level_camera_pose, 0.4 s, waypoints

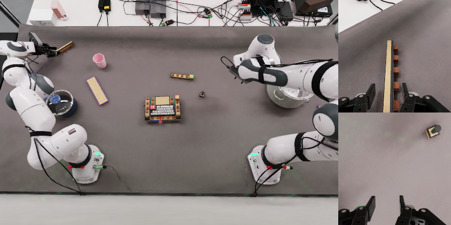R 408 1041 587, 0 100 0, -74 0 68, 44. L -829 1180 911, 55 69 46, 65 -1 -76, 49. Camera 1214, -1 94 34, 100 1 0
R602760397500600500426500568044 L293795478555569546565499424049

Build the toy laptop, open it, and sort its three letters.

R602760397500600500426500568043 L292796478554571546565500424049
